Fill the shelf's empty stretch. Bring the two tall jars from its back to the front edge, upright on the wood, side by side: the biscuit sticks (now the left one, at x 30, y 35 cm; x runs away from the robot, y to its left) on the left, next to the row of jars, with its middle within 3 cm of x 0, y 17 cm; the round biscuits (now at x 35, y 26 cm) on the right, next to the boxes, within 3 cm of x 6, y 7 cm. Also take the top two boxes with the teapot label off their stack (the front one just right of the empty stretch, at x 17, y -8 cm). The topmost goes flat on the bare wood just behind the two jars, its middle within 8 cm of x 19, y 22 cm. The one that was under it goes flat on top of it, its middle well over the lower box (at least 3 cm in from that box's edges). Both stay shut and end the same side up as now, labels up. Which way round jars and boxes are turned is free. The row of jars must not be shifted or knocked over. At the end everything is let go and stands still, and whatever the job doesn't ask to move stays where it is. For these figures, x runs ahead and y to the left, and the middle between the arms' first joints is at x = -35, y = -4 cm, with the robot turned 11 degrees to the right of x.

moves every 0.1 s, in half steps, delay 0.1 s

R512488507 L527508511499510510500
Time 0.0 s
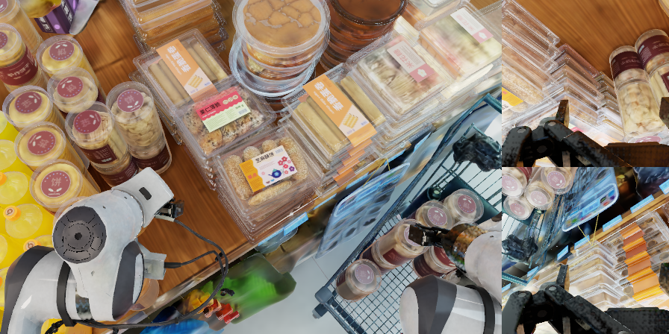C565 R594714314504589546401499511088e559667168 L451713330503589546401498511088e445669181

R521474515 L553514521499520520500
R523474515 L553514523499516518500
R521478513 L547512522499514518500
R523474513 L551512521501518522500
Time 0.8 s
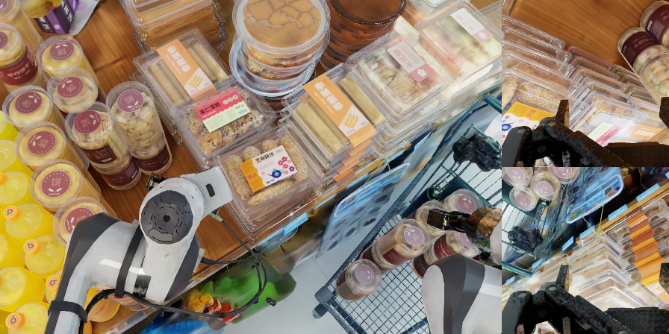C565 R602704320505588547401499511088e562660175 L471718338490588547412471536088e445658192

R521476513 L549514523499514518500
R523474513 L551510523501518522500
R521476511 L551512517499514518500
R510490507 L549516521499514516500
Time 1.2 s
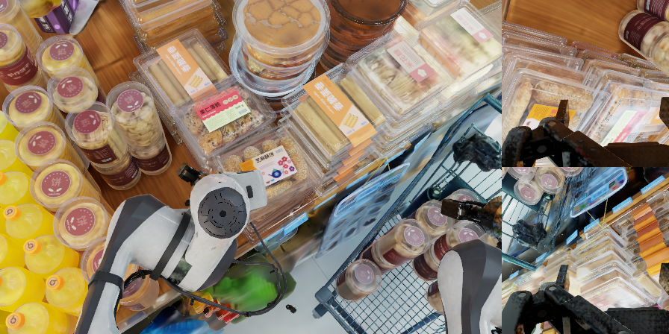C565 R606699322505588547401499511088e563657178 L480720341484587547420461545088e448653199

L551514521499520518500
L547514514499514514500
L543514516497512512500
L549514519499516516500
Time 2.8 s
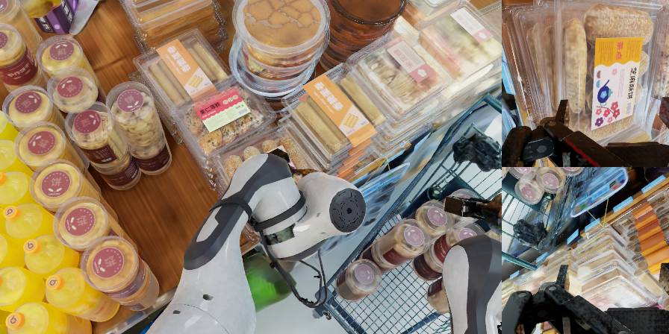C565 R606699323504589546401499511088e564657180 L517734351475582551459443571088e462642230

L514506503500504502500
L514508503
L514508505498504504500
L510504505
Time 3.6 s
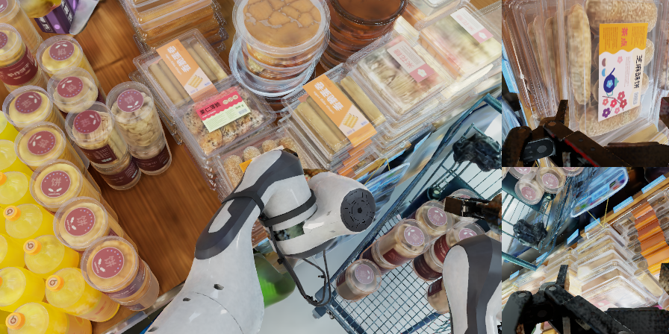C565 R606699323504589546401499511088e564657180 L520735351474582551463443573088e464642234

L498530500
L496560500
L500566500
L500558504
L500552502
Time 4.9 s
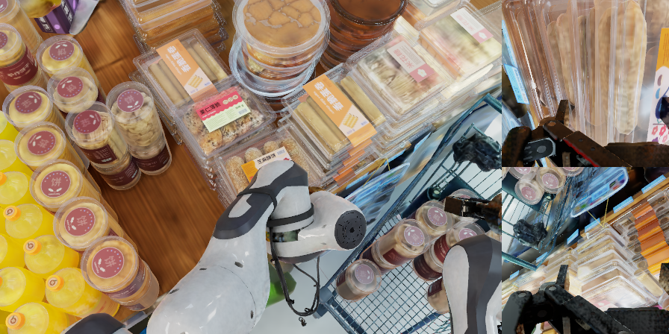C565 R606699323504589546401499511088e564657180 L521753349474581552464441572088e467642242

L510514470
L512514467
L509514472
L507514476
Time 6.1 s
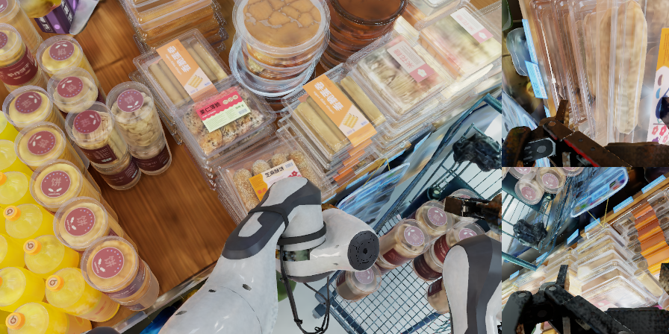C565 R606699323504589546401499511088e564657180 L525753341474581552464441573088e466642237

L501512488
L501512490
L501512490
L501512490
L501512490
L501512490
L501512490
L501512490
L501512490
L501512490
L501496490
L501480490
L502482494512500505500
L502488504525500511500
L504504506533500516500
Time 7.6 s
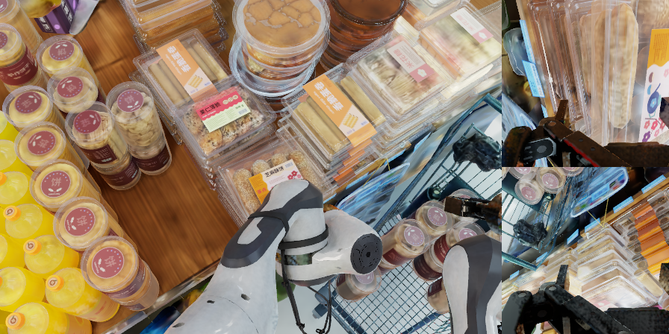C565 R606699323504589546401499511088e564657180 L525750340472578556465437570088e466642235

L503504510531500516500
L503500514533500516500
L505502510533500516500
L507502510533500516500
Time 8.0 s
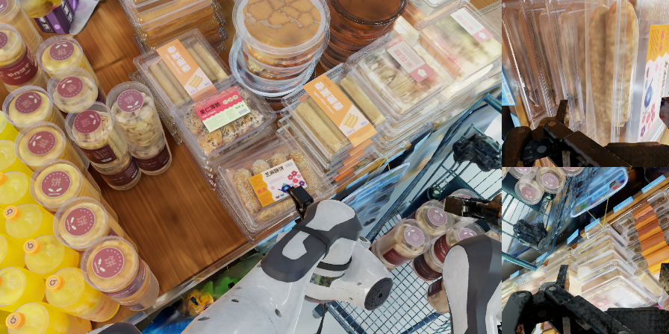C565 R606699323504589546401499511088e564657180 L526750342464559572474419553088e470642240

L505502512531500516500
L505500512531500516500
L505502510531500514500
L508502506533500514500
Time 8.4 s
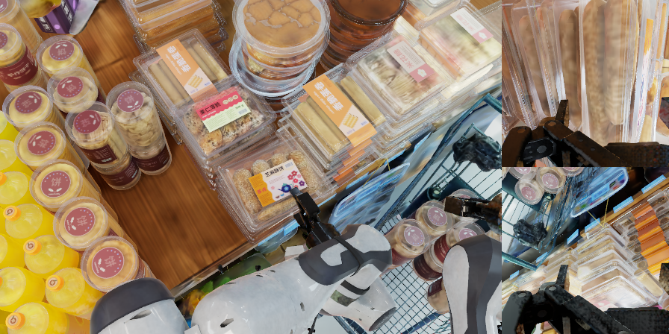C565 R606699323504589546401499511088e564657180 L526750344458536583484407533088e474644253

L506502508533500516500
L506502508533500516500
L505502510531500516500
L506502506518500509460
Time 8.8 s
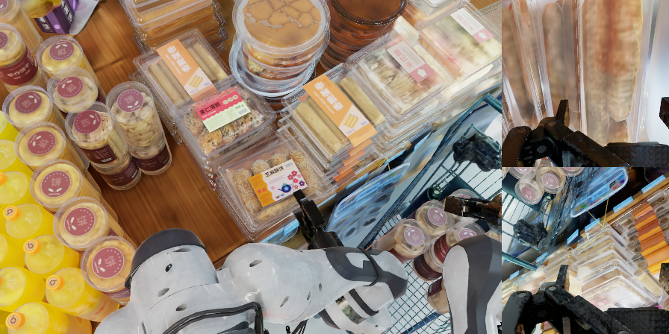C565 R606699323504589546401499511088e564657180 L527750345456511589495401509088e480650270

L504502502506500502460
L500496502500500500460
L498498500498500502460
L498504498498500500460
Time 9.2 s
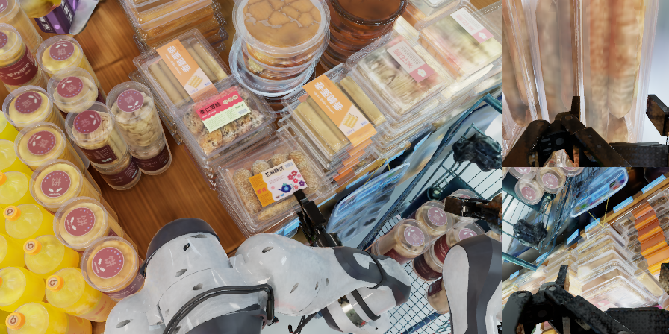C565 R606699323504589546401499511088e564657180 L528750346456505590497400504063e484654274

L498500500500498500460
L498496500500498500460
L500498500500500500460
L502500498500500500460
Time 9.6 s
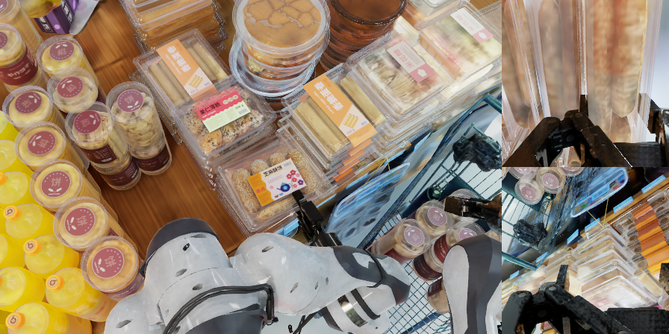C565 R606699323504589546401499511088e564657180 L527750346455505589497400504053e483653274

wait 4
L500478500
L500456500
L500458500
L498480500
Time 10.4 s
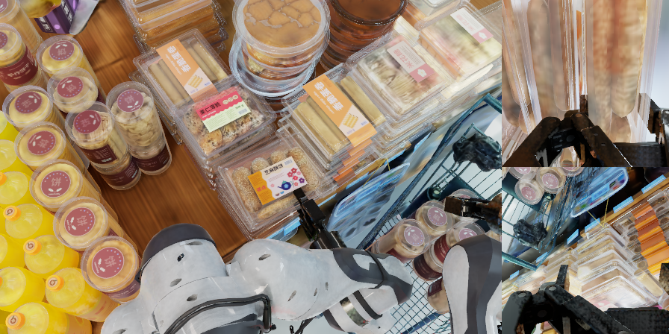C565 R606699323504589546401499511088e564657180 L528744346455505589497400504053e482652271

L496506500
L498502504
L502494504
hold
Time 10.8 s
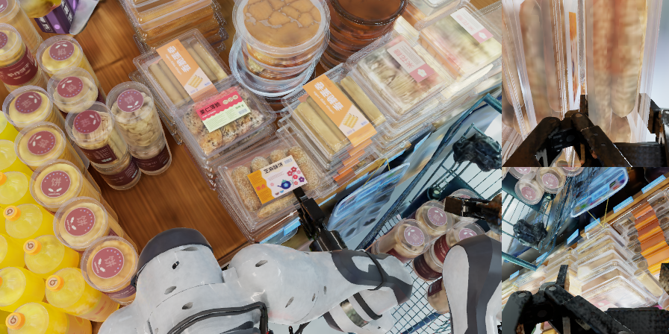C565 R606699323504589546401499511088e564657180 L527745346455505589497400505053e482651269

hold
hold
L471494488500494500490
L443490477500486500490
L435488473500484500490
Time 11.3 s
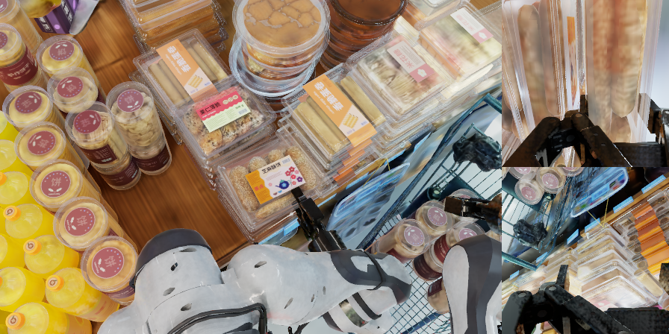C565 R606699323504589546401499511088e564657180 L524744345453505588497400504053e481650268

L443492471498488498490
L439496471498488498490
L439494471498488498490
L444496469500492500490
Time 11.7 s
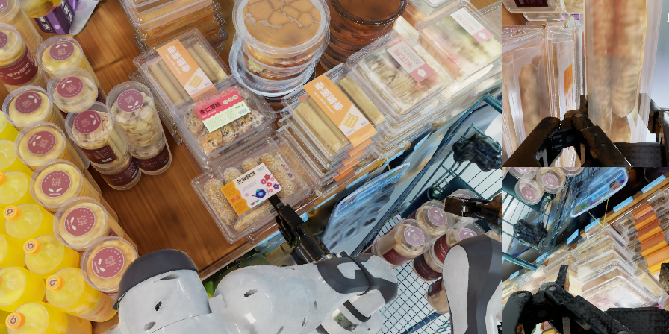C565 R606699323504589546401499511088e564657180 L511742339444506583497400505053e477646259

L442500467500494498490
L441502471
L446500469498496498490
L444498467498494498490
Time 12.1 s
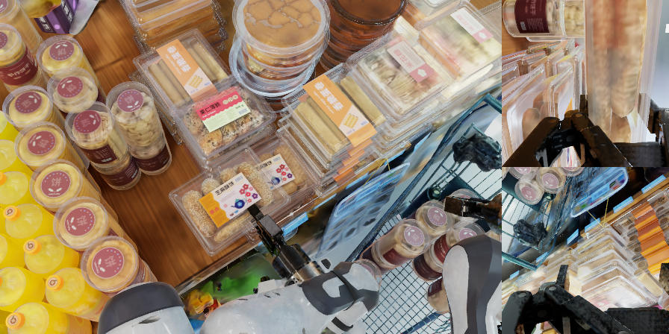C565 R606699323504589546401499511088e564657180 L500742333441506581496400504053e474643247

L444500469498494500490
L444500469500496500490
L442502467500494498490
L444500469500494498490
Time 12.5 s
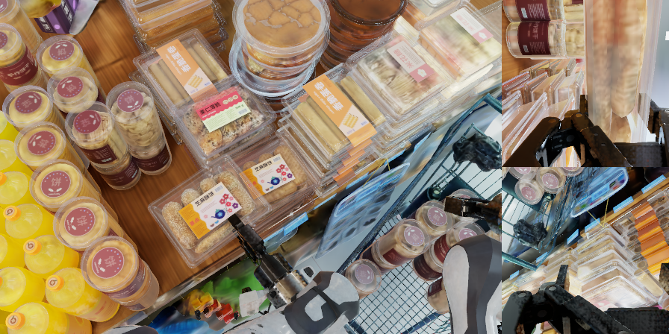C565 R606699323504589546401499511088e564657180 L486742326437506578496400505053e469643233

L447498481
L442500493498500498490
L437522509494504496490
L447538517494508494490
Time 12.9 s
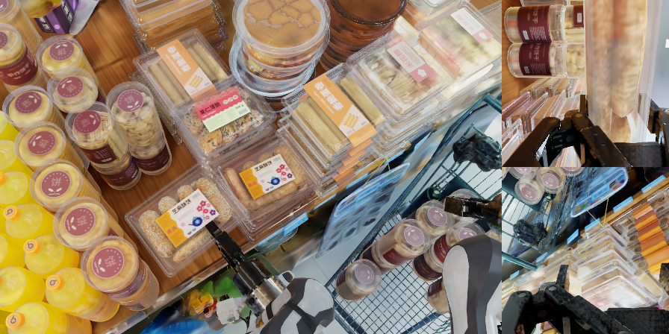C565 R606699323504589546401499511088e564657180 L476743324437507577496400505053e465643223

L467536516496506496490
L475540527496502496490
L484548535494504494490
L474562543492502492490
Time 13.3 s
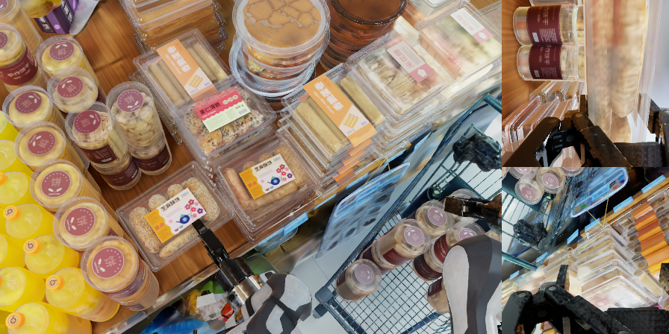C565 R606699323504589546401499511088e564657180 L469750328441511580494401509053e464643224

L480538529496500496490
L489534527496502496490
L484542531496502496490
L470562540492500494490
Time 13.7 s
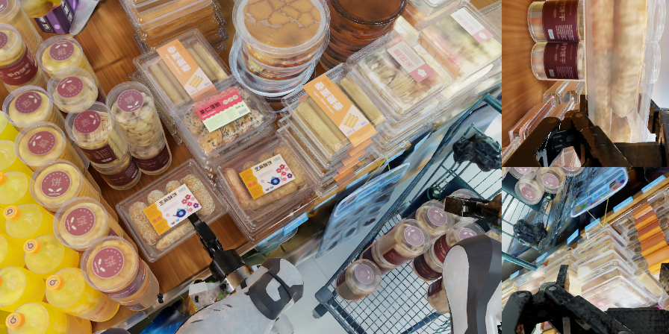C565 R606699323504589546401499511088e564657180 L465759334442515580491401513053e468642239

L478544531496498496490
L486536529498502496490
L484538529498504496490
L470562538492502494490
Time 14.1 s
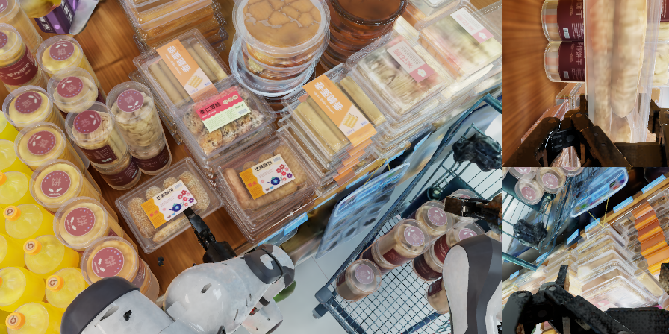C565 R606699323504589546401499511088e564657180 L461768340444519580489402516053e469643255

L474544529494498496490
L484536529496500496490
L485540527496502496490
L472560539494502494490
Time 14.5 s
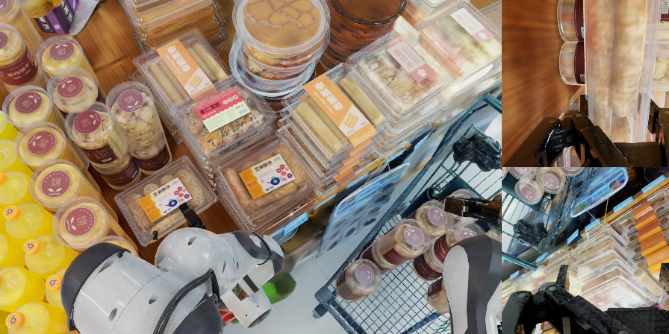C565 R606699323504589546401499511088e564657180 L457777346445524580487403520053e466647269

L472544529496498496490
L487532521498500496490
L493528514
L487538515
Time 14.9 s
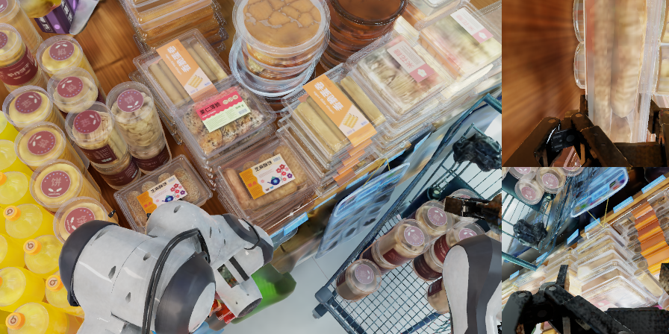C565 R606699323504589546401499511088e564657180 L453786352447528580484404523053e463652281

L483534515
L493524512
L496518506
L494518502
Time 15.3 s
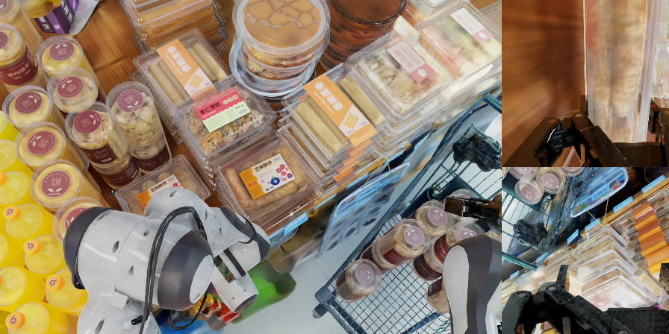C565 R606699323504589546401499511088e564657180 L451791355446528579484404523053e461656288

L494516504
L494514504
L494516504
L494516502
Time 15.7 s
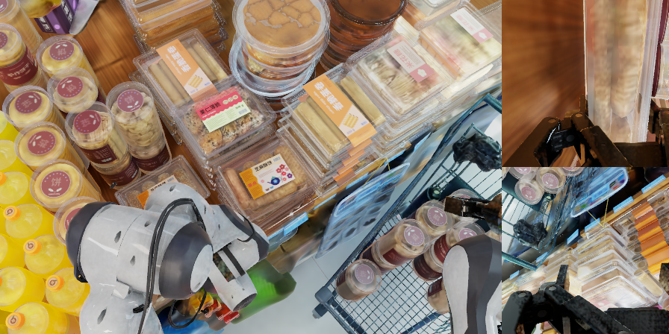C565 R606699323504589546401499511088e564657180 L450794356446528579484404523053e461658291

L496510502e508504504
L498504500
hold
L498502496
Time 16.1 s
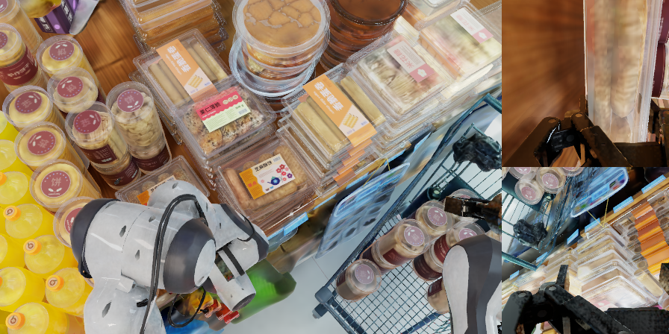C565 R606699323504589546401499511088e564657180 L450795356447528580484404523053e462659293

L496502498
L496502498
hold
hold
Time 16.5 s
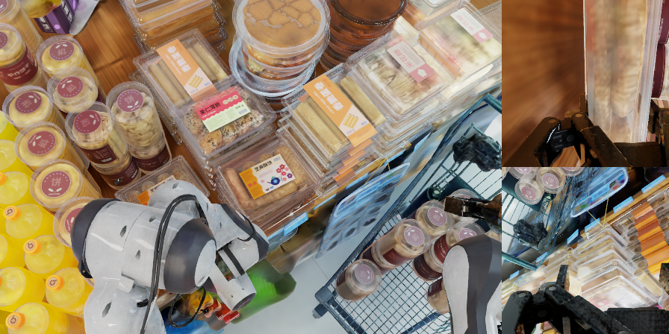C565 R606699323504589546401499511088e564657180 L450795356446528579484404523053e462659293

hold
hold
hold
L500502498498500498516
L500502498498500498516
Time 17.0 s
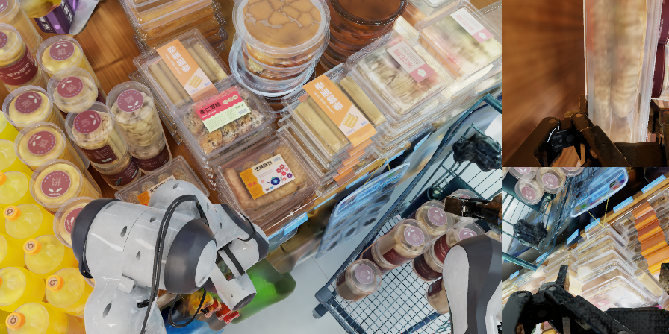C565 R606699323504589546401499511088e564657180 L450795356446528579484404523053e462659292

L500502498498500500516
L498500500500500502510
hold
hold
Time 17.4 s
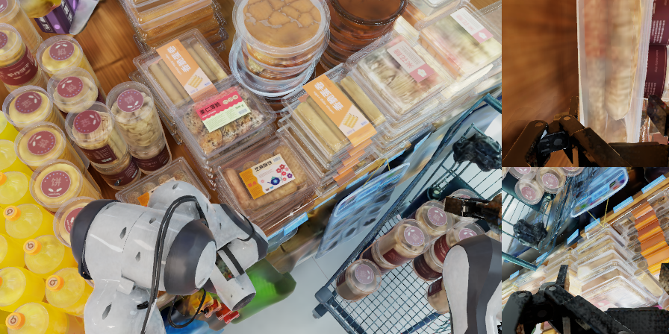C565 R606699323504589546401499511088e564657180 L449796356446529579483404524069e462659292

hold
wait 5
L500500500486500491515
L502502498473500481515
L502502498465500476517
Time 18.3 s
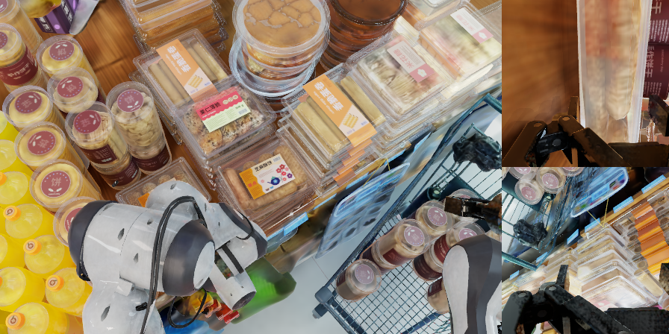C565 R606699323504589546401499511088e564657180 L450797356448540575477408532080e460657289

L502508494467500478508
L513518477477500485500
L520512471487500489500
L532488460494502496500
